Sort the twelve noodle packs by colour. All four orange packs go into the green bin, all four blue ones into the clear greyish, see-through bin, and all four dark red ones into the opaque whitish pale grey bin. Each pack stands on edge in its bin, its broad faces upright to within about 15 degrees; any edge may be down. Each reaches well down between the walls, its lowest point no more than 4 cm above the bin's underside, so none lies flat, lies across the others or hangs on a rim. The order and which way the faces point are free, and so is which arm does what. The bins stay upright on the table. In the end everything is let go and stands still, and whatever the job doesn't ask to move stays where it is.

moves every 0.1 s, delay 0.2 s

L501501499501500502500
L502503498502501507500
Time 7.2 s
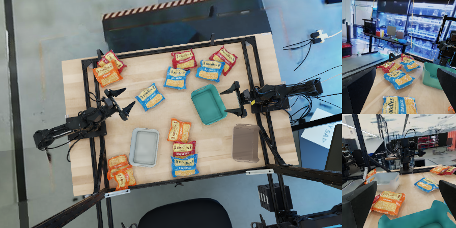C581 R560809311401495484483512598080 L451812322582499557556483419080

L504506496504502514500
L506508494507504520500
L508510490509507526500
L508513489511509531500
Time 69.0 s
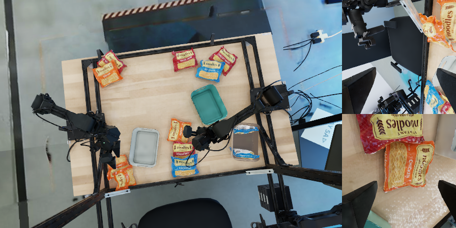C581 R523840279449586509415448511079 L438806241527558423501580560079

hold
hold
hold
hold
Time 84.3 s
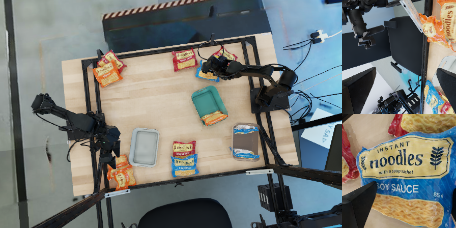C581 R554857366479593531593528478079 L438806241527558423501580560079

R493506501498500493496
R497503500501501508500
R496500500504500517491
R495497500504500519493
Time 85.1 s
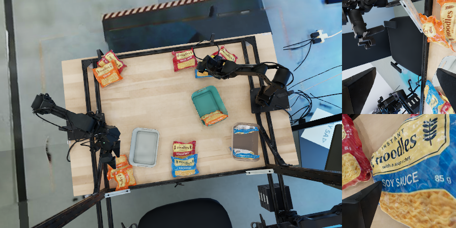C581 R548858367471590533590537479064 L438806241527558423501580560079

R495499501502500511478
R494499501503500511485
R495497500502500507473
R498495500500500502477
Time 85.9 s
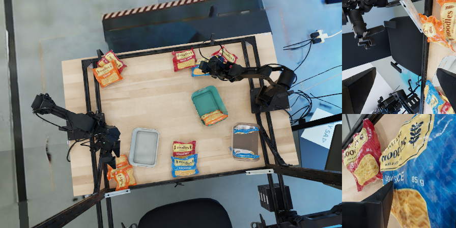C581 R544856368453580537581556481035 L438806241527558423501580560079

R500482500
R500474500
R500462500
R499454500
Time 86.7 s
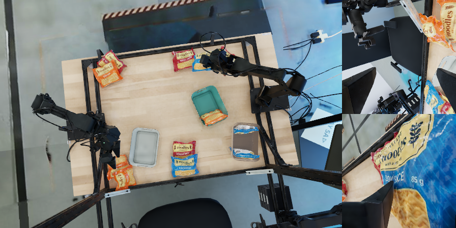C581 R543832369453580537581556481035 L438806241527558423501580560079

R500470500
R500490500
hold
hold
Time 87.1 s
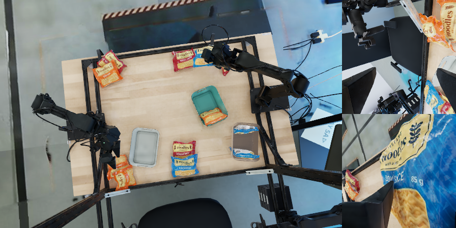C581 R543817369453580537580556481035 L438806241527558423501580560079

hold
hold
hold
hold
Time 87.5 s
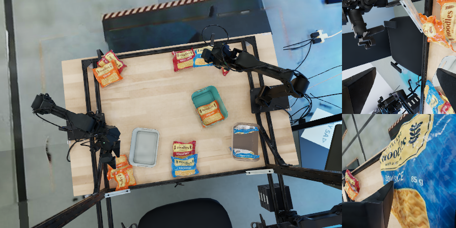C581 R543817369453580537580556481035 L438806241527558423501580560079

hold
R500499498
R497500492500498499490
R495502483499495498490
R493503474499492497490
R492504467499490496490
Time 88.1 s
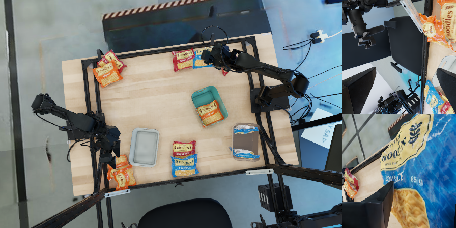C581 R543818366453581536581555482035 L438806241527558423501580560079

R492503459499487495490
R494504452500485494490
R496505446500483493490
R500505442501482492490
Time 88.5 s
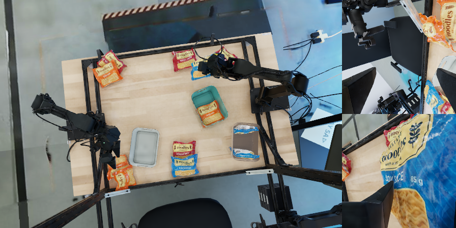C581 R540819352453584527586550495035 L438806241527558423501580560079

R506505439501480491490
R511504438502479491490
R516504437503478491490
R522504438504477491490
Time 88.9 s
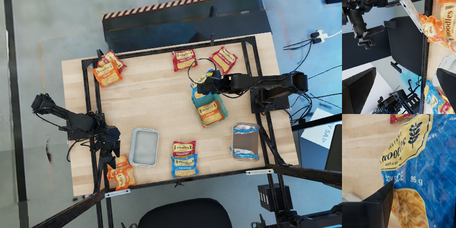C581 R541821328457589516590540519035 L438806241527558423501580560079

R528503440505476491490
R533502444506476492490
R538501448507476493490
R541501454508476493490
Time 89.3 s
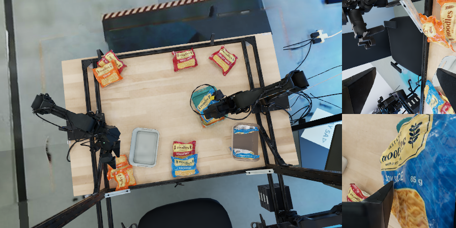C581 R550823303465593508582527550035 L438806241527558423501580560079

R543499460508476494490
R544499466509476495490
R545498472509476496490
R544497477509477496490
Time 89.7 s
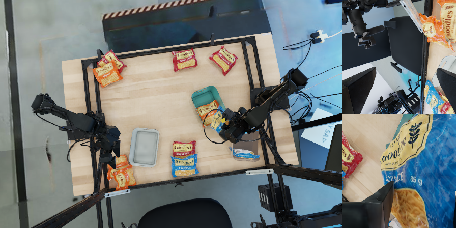C581 R567823284470595507562513577034 L438806241527558423501580560079

R541496482508479497490
R538496487508480499490
R535497491508481500490
R531496494507483500490
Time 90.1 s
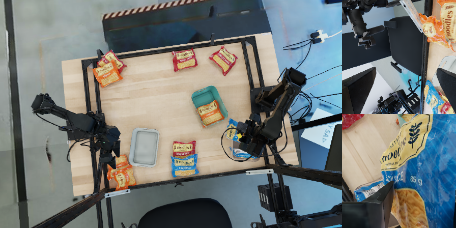C581 R585822275472595510535501594034 L438806241527558423501580560079

R527496497506485500490
R522497498505488500490
R517497499504490501490
R512497500503493501490
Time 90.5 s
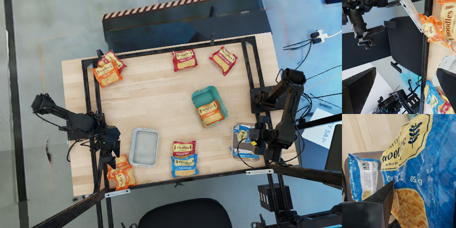C581 R597820273469594512513492599034 L438806241527558423501580560079

R506498500501496500490
R502500500
hold
hold
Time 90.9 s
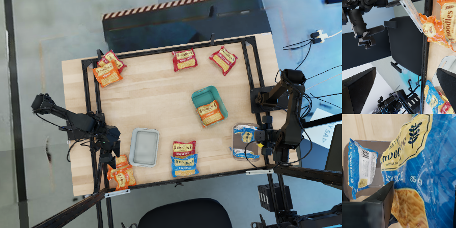C581 R601820273468594512505489599034 L438806241527558423501580560079

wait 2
R499509499505501499490
R497518498510502498490
R498526498511502497490
R499528499509502497490
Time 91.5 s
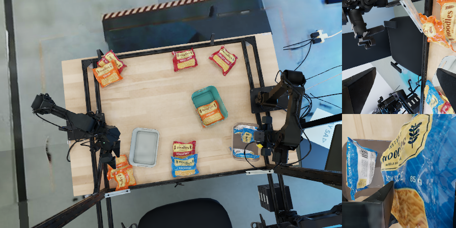C581 R601822273469594516505485599034 L438806241527558423501580560079

R500530500507502498490
R500530500507502498490
R500528499510501498490
R500526497513500498490
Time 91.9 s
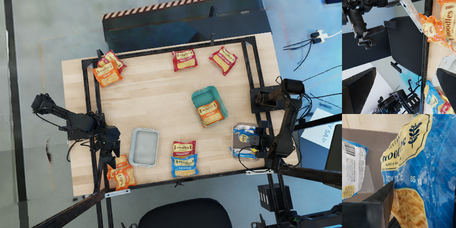C581 R600833273473592528507473596034 L438806241527558423501580560079

R499524498514500499490
R499521498513500499490
R500518502510501499490
R500516504508500499490
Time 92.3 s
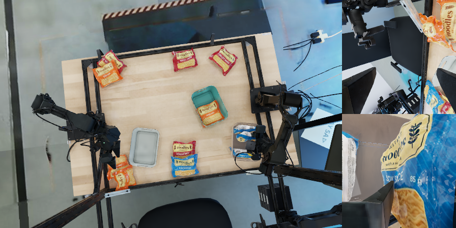C581 R600844272475586544506456590034 L438806241527558423501580560079

R500515504505500500490
R500514503
R500509504
R500504504
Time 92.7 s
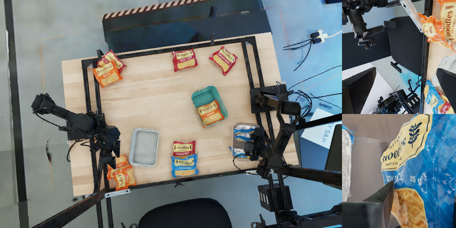C581 R600849272475583550506450586034 L438806241527558423501580560079

R501503504503500499518
R500503503503500499518
R501502502502500499516
R501502501502501500507
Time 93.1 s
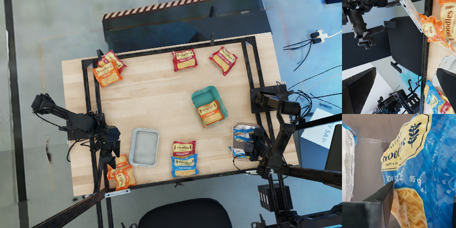C581 R600849272474583549507451587039 L438806241527558423501580560079

R503497498502501500507
R504491495502500499506
R504488494501500499507
R505486494501500499505
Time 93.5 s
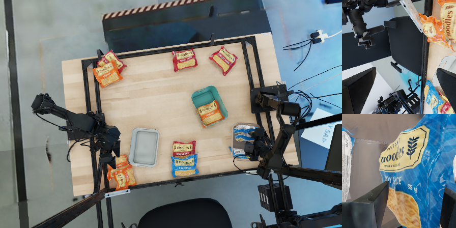C581 R600848272474582552508448585049 L438806241527558423501580560079

R503480494496498502500
R501475495492495503500
R500470496486493505500
R499467498484492506500
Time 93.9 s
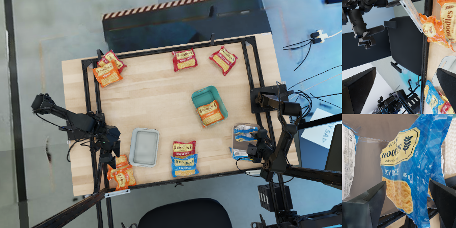C581 R602842270473583549505450587055 L438806241527558423501580560079

R499465499483491507506
R501464497483489507506
R503464497483489507523
R500500500500500500520
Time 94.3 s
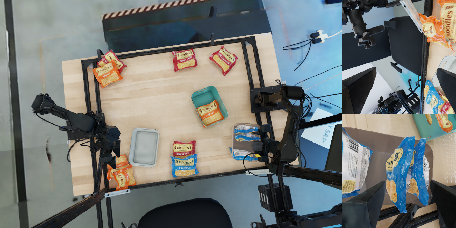C581 R600830269463588530502468595058 L438806241527558423501580560079

R500500500500500500512
R503496499497496502500
R500496499497498502500
R503507499
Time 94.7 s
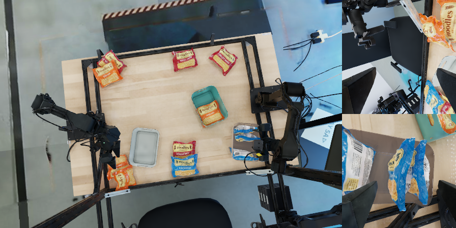C581 R600828269462589525500473596079 L438806241527558423501580560079

R502506501
R502504502
R502501501
R502501500
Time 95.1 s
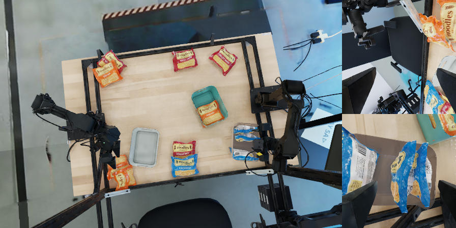C581 R600829268461589522500476597079 L438806241527558423501580560079

R502501500
hold
R501501501502498499500
R500501500502498499500
R498501501503497498500
R496501501503497497500
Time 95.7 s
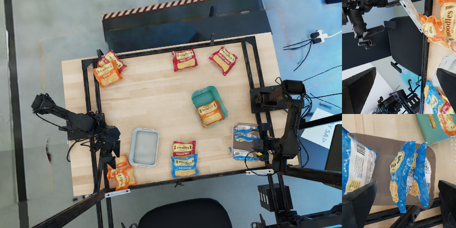C581 R600829269461589523498475597079 L438806241527558423501580560079

R494500501503496497500
R491500501503496496500
R491500501503496495500
R490501502504495495500
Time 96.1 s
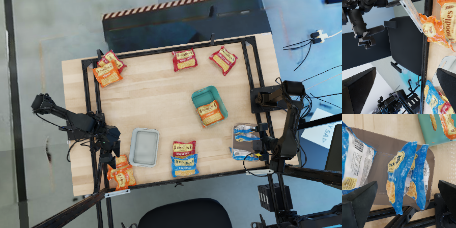C581 R599830269463589525491470595079 L438806241527558423501580560079

R489500502504494495500
R488500502504494494500
R487500503504493493500
R486500503504492492500
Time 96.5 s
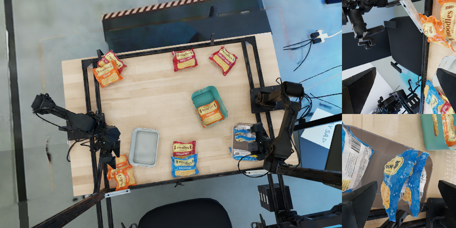C581 R596830270467590528481465592079 L438806241527558423501580560079

R485500504504492492500
R485500505504492491500
R484501506504491491500
R483501506503490490500
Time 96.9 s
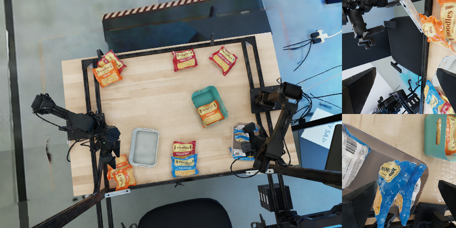C581 R591831272475592530466463586079 L438806241527558423501580560079

R483501507503489490500
R482501507502489490500
R481501508502489490500
R481500509501489489500
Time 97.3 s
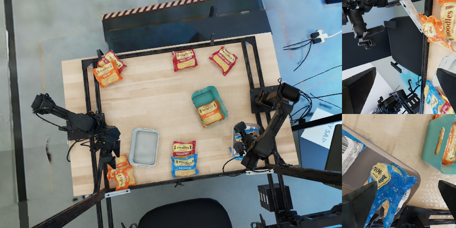C581 R585831274483593531449465578079 L438806241527558423501580560079

R482501511500488489500
R481500511499488490500
R481501512499488490500
R480500513498487490500
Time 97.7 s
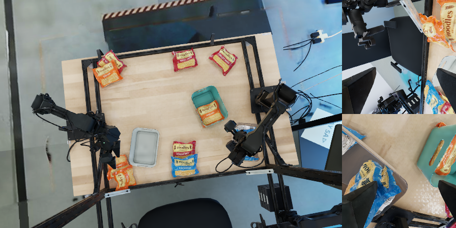C581 R578832278492595530431473567079 L438806241527558423501580560079

R480501514497487490500
R480500515496487490500
R481500516496487491500
R482501516495487491500
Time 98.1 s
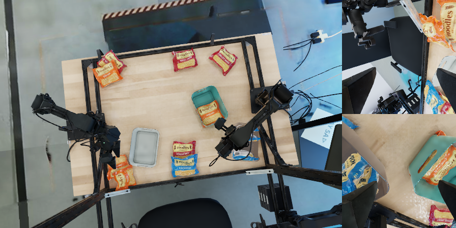C581 R571832283501596527417486554079 L438806241527558423501580560079

R482501517495487492500
R481500518494487493500
R482500518494487494500
R483501519494487494500
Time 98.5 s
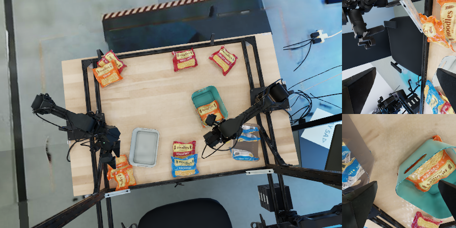C581 R564833290509597522407500537079 L438806241527558423501580560079

R484501520493487494500
R484500520493487495500
R485500521493487496500
R486500521493488497500
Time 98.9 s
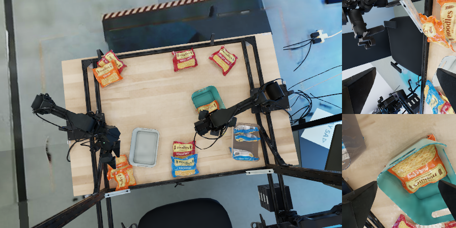C581 R558833297514598515402511518079 L438806241527558423501580560079

R487501521492489497500
R487500521492489498500
R489500521493489499500
R490500521494489500500
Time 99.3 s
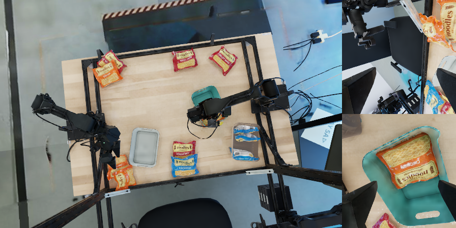C581 R553834305518598507402518500079 L438806241527558423501580560079

R490500520494490500500
R491500519494491500500
R492500519494492500500
R493499518494492501500
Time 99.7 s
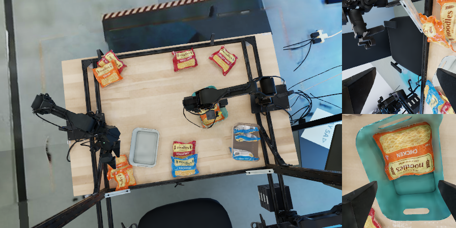C581 R550834312519598501403519482079 L438806241527558423501580560079

R494500517495492501500
R495500516496493501500
R495499515496494501500
R496500513496495501500
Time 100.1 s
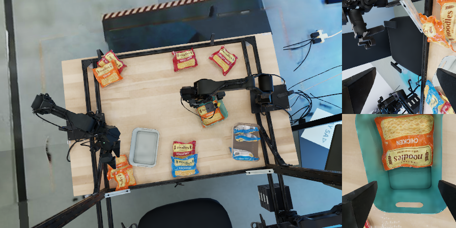C581 R547834319519598495406516470079 L438806241527558423501580560079

R497500512497495502500
R497499511497497502500
R497499508498498501500
R498499506499498501500
